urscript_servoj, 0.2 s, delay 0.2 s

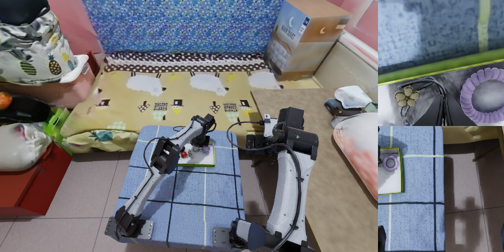R joints -14 76 99 -84 -6 -12, 273 -277 328, 49 -1 -87, 0 -100 1, 98. L joints -33 151 139 -71 0 -25, 443 -57 22, 9 -5 -99, -14 -99 4, 4. Camera -93 -17 869, 63 3 -78, 8 -100 2
servoj([-0.2404, 1.3307, 1.7225, -1.4584, -0.1122, -0.2120]) # right
rq_move(0) # right
servoj([-0.5753, 2.6398, 2.4181, -1.2457, -0.0024, -0.4335]) # left
rq_move(245) # left

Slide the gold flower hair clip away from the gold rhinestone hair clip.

servoj([-0.5716, 2.6560, 2.4297, -1.2519, -0.0038, -0.4284]) # left
rq_move(255) # left
